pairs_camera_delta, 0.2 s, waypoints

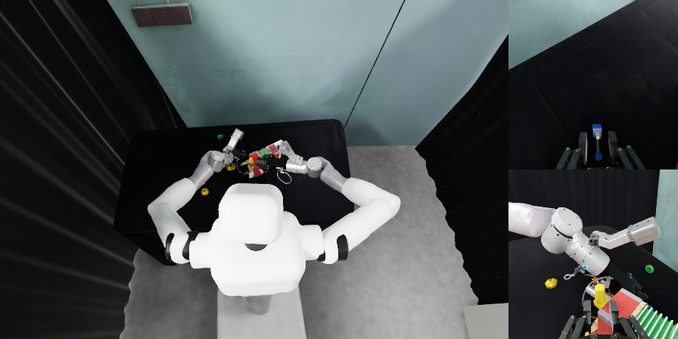R 21 -38 1273, -93 -12 36, 29 -84 47, 22. L -68 -93 1469, 40 -22 89, 84 48 -26, 29. Camera 1278, 0 -48 -88

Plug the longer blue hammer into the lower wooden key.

R: position x=+0 y=+0 z=+0 rotation rx=-0.3 ry=+0.2 rz=+0.0 grip=+1 | L: position x=+3 y=-1 z=+10 rotation rx=-0.1 ry=+0.1 rz=+0.5 grip=+1
